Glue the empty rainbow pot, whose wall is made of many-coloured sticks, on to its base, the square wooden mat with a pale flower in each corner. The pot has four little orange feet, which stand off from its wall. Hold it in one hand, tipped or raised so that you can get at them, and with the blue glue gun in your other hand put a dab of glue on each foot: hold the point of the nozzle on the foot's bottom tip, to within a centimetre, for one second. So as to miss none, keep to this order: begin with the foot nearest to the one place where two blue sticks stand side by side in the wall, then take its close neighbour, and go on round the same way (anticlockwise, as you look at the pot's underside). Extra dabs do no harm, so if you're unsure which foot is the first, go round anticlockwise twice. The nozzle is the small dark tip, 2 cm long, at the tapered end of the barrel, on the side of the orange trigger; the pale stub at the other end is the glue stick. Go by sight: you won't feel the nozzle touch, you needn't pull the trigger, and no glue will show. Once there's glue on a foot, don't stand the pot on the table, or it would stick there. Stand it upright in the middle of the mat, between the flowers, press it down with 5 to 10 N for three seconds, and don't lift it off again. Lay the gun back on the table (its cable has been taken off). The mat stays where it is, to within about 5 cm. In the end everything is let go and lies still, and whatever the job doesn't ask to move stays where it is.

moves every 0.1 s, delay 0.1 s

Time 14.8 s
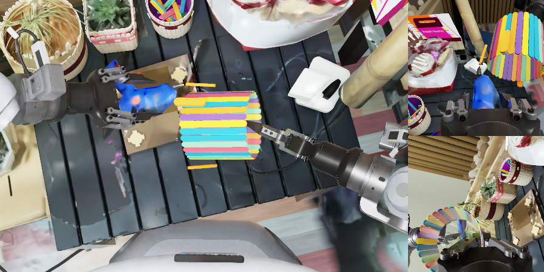C579 R514748305414523546530595509004e628672221 L479745315577562516520500402056e373677230

hold
hold
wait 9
L494506495
L488512491
L491521481
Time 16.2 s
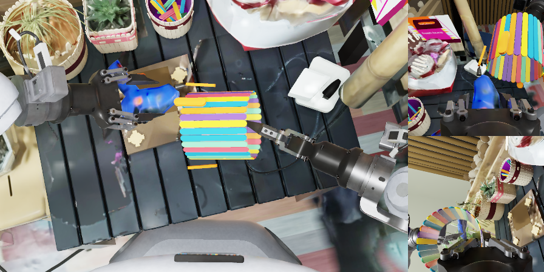C579 R514748305414523546530595509004e628672221 L479746314577561516520500402056e373677229

L498523475
L502522472
L504521471
L504520473
L505518474
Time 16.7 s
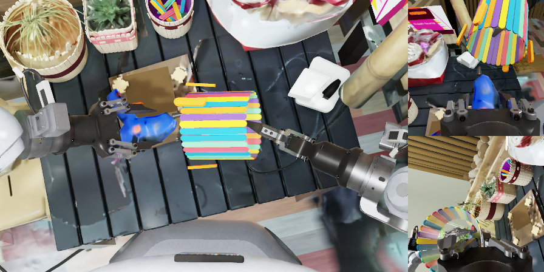C579 R514748305414523546530595509004e628672221 L479757303577562517521501402056e372676223

L504511484
L505508487
L505507488
L506508485
L505506488
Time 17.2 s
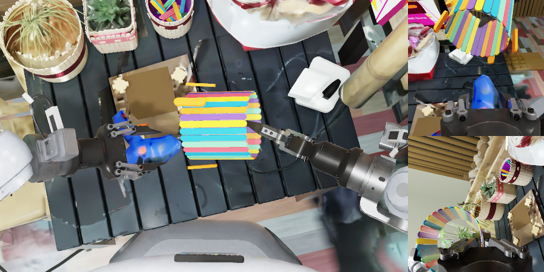C579 R514748305414523546530595509004e628672221 L480763296577562516521500402056e372676220

L504504491
L503502495
L505500496
L506499497
L506499496
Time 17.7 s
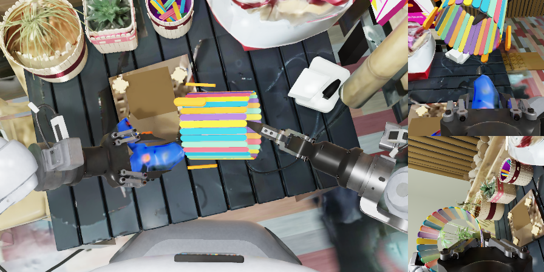C579 R514748305414523546530595509004e628672221 L482764293577562516521500402056e373677219

L506499496
L506500496
L506500497
L503500498
L501499499
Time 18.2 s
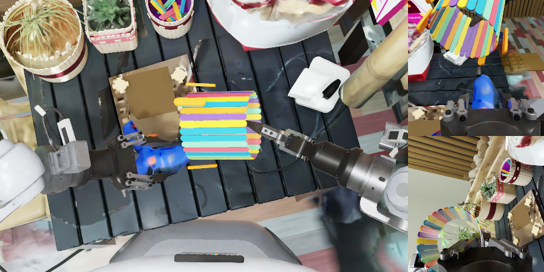C579 R514748305414523546530595509004e628672221 L485765292577562516521500402056e373678219

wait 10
L492499497
L484497495
L482487488
L486477481
L494475478
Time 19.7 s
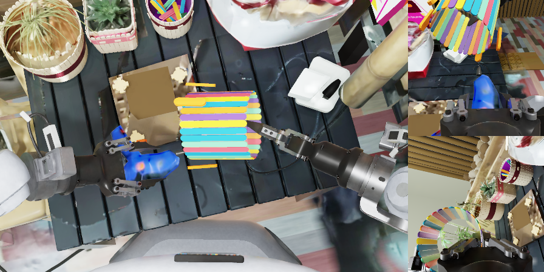C579 R514748305414523546530595509004e628672221 L479761288577562516521500402056e369671217

L499477480
L503485488
L505492495
L505496499
L505497500
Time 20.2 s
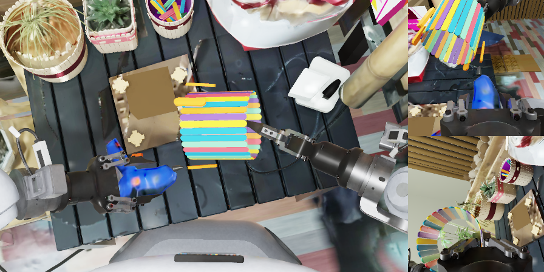C579 R514748305414523546530595509004e628672221 L479754281577562516520500402056e365661216

L506497499
L504498500
L502498500
hold
hold
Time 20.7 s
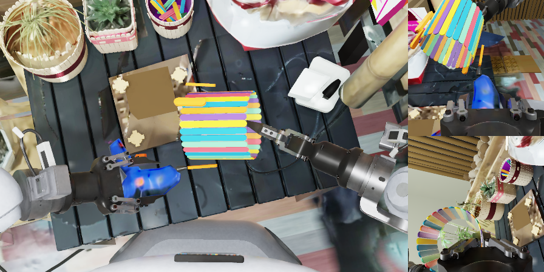C579 R514748305414523546530595509004e628672221 L480753281577562516520500402056e365661216

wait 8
L486505501
L472510502500499501490
L473512502
R495502505500499497497 L475514502498495503490
R490503509500498494497 L473517503498491504490
R488500509501498496497 L474518502498492505490
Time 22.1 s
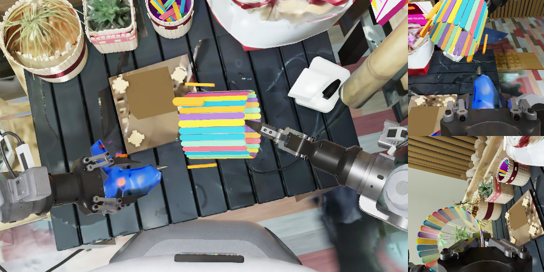C579 R513749306415526545534594509004e627672222 L470757282575564519525499403056e363656216

R484501512502497492497 L478520501497491505490
R481505516502497487497 L477526503496488507490
R477499518503496485497 L479530502495487507490
R477501516502495484497 L485528502496487506490
R478500516503494484497 L487527501496488506490
